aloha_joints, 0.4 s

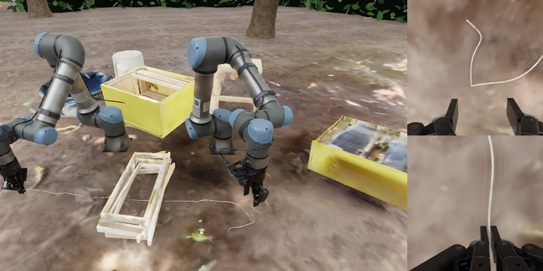R joints -111 -105 -118 -47 90 71, 412 -606 44, -1 0 -100, -100 5 1, 6. L joints -69 -101 -103 -66 90 83, 551 378 149, 0 0 -100, -89 -45 0, 55. Camera 1219 207 854, -84 -1 -54, -1 100 0
[-1.202, -1.769, -1.797, -1.146, 1.571, 1.456, 0.63, -1.940, -1.829, -2.065, -0.820, 1.573, 1.240, 0.07]

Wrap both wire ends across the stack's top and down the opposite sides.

[-1.177, -1.792, -1.780, -1.139, 1.571, 1.524, 0.63, -1.940, -1.829, -2.065, -0.820, 1.573, 1.240, 0.00]
